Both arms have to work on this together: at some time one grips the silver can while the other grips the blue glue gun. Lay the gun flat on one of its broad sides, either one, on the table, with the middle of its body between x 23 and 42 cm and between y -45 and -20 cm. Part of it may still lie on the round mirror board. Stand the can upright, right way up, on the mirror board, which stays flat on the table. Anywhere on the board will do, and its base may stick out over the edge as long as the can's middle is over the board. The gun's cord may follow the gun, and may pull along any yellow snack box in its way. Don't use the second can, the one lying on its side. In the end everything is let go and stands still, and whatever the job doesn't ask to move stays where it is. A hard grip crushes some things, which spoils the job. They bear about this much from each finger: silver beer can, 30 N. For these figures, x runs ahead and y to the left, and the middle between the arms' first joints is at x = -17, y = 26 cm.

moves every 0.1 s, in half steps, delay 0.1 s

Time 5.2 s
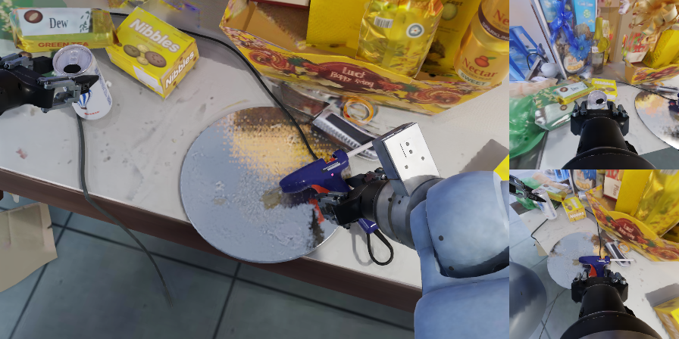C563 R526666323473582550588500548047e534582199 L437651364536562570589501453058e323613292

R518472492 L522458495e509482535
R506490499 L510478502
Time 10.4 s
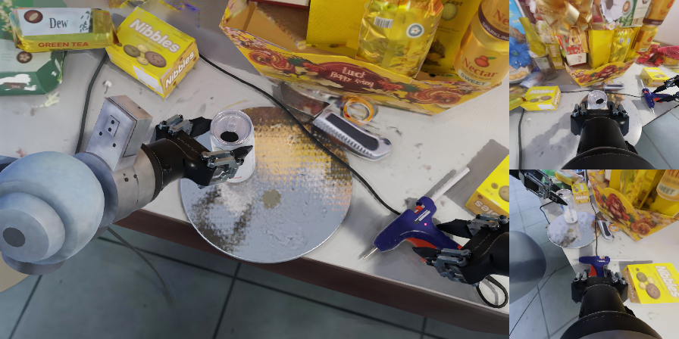C563 R557674306463582543575499566047e537580206 L492655337551561561576500435058e365609308

R500502500500498500519 L500500500500502500524
R500500500500500500515 L498500501500500500518
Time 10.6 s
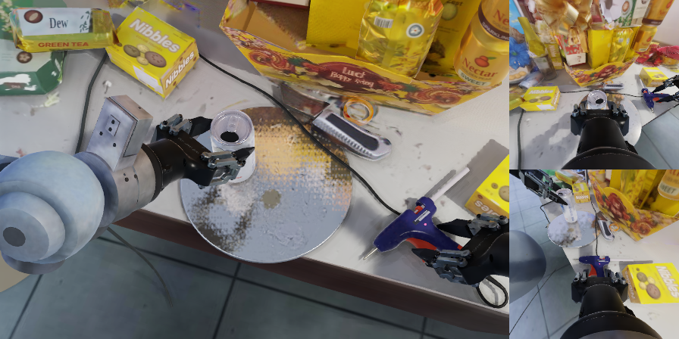C563 R557674306463582543575500566061e537580206 L492655338552561560576500435076e365609308

R500498500500500500505 L500500500500500500505
hold
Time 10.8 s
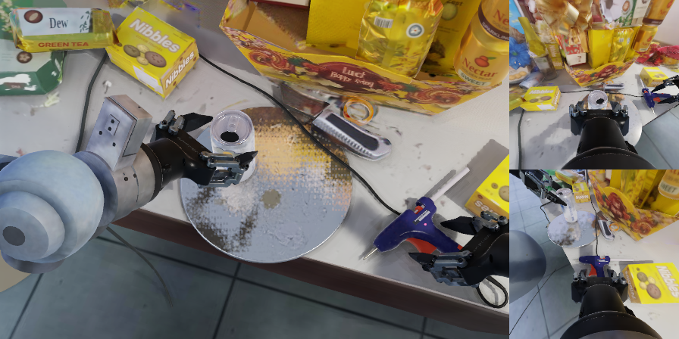C563 R557674306463582543575500566065e537580206 L492655338551561560576500435080e365609308

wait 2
R505474496 L491478489
R507452492 L481458478
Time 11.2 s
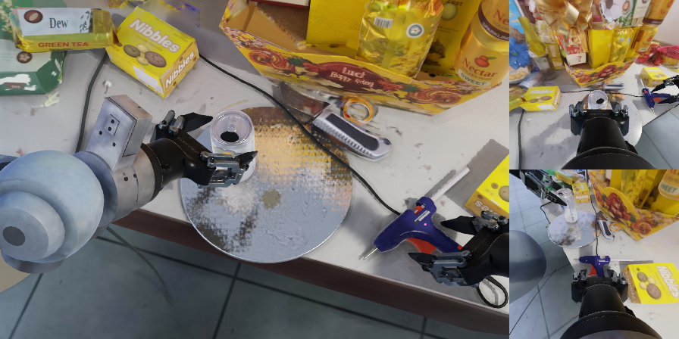C563 R557672306462582543575500566065e537579205 L491655337551561560576501435080e364609308

R511436491 L477440469
R506434489 L475434465
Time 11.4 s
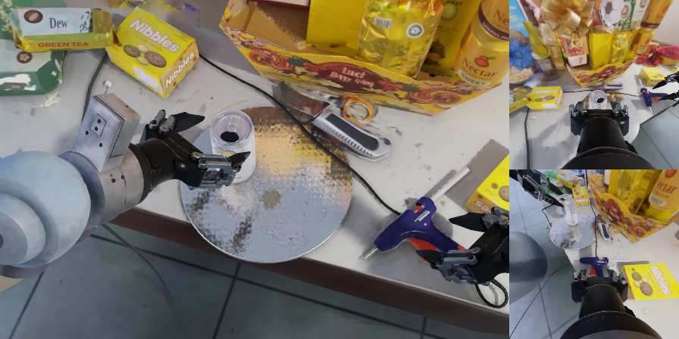C563 R558667305463582543575500566065e538576204 L489651335551561560576501435080e363609308

R506434489 L477432464
R508434488 L477434464
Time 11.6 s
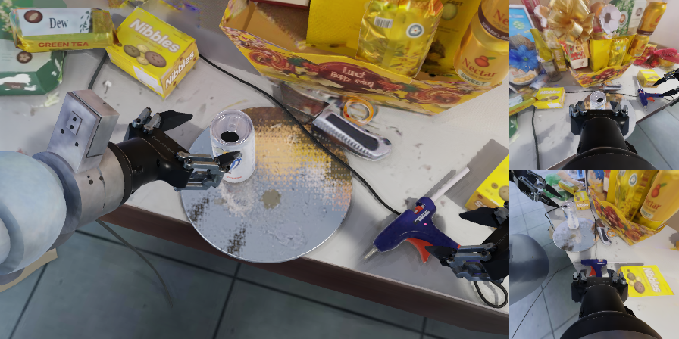C563 R559659304463582543575499566065e539570201 L486643331551561561576501435080e361609308

R503462492 L486460480
R499490498 L499486492
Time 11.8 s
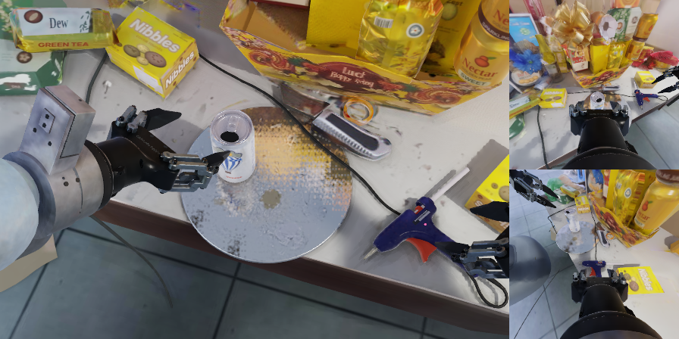C563 R560654303463582543575499566065e540567200 L484639329551561560576501435080e361609309

R493506499
R495504498
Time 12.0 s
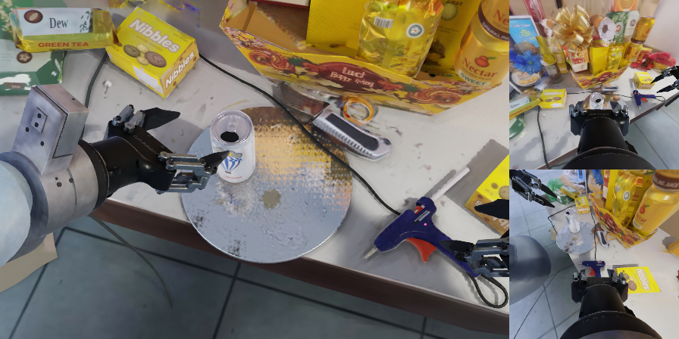C563 R560653303463582543575499566065e540566200 L484638328552561560576500435080e361609309

R497504497
R497504499
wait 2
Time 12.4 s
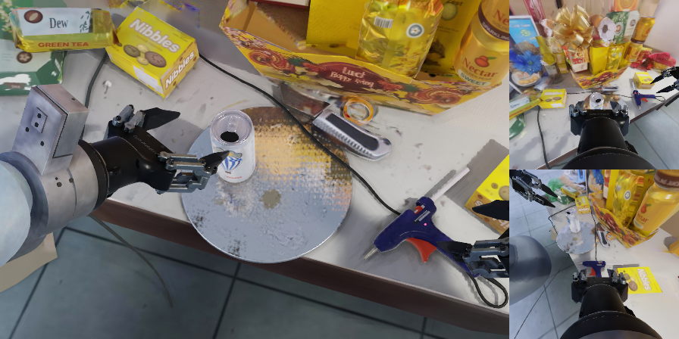C563 R560654303463582543575499566065e540566200 L484638328552561560576500435080e361609309

hold
hold
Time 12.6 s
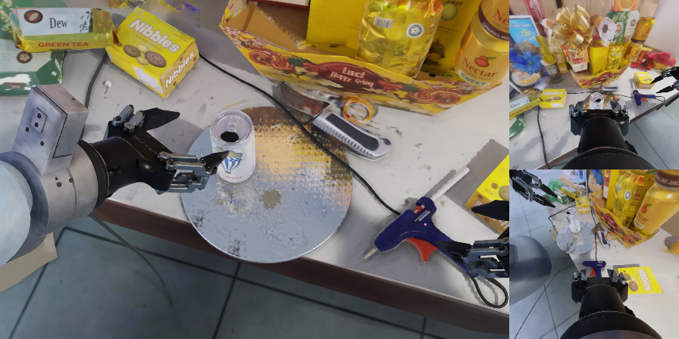C563 R559654303463582543575500566065e540566200 L484638328552561560576500435080e361609308

hold
hold
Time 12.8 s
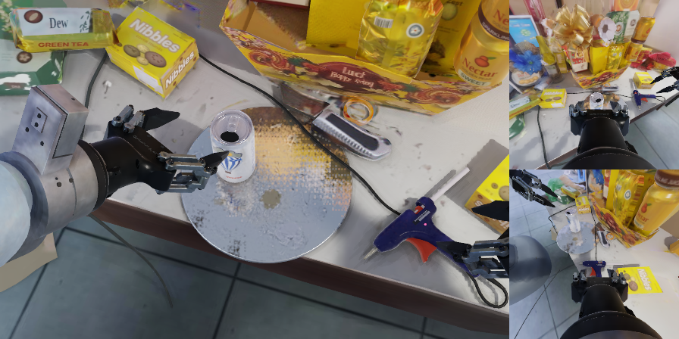C563 R560654303463582543575500566065e540566200 L484638328551561560576500435080e361609308

hold
hold
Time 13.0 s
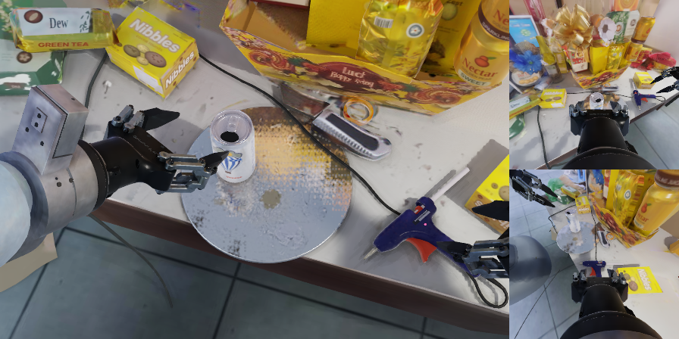C563 R560654303463582543575500566065e540566200 L484638328551561560576500435080e361609308

hold
hold
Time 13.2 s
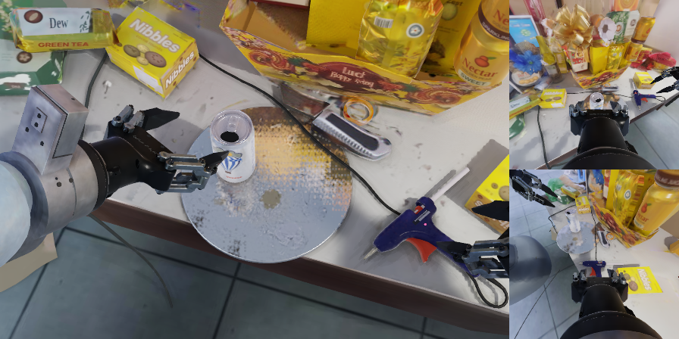C563 R560654303463582543575500566065e540567200 L484638328552561560576500435080e361609308

hold
hold
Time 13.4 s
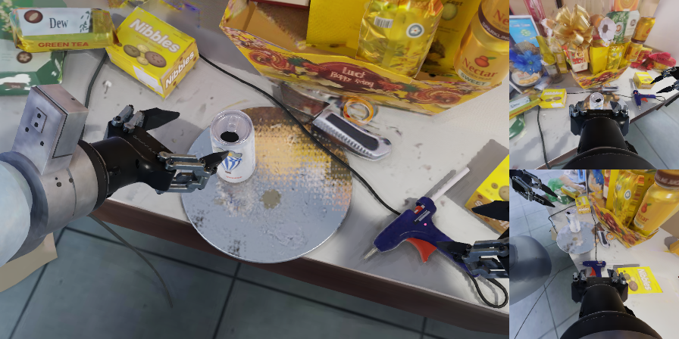C563 R560654303463582543575500566065e540567200 L484638328552561560576500435080e361609308

hold
hold
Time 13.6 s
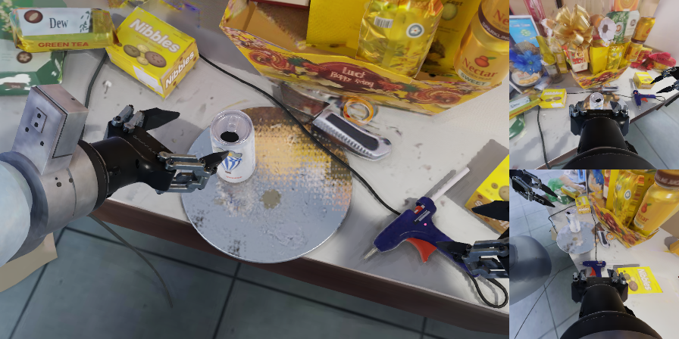C563 R560654303463582543575500566065e540567200 L484638328552561560576500435080e361609308

done
